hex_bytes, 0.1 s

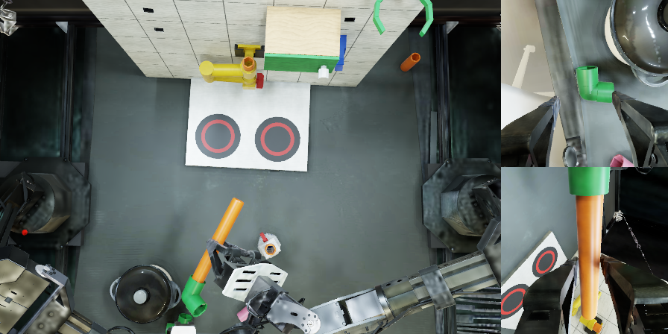R -63 723 -70, -70 57 44, -55 -81 18, 21. L -161 878 -284, -32 94 10, 11 -7 99, 55. Camera 949, -1 100 9, 100 1 0

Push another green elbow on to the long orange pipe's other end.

800800800800800800FFF7FB8038018008008002F5
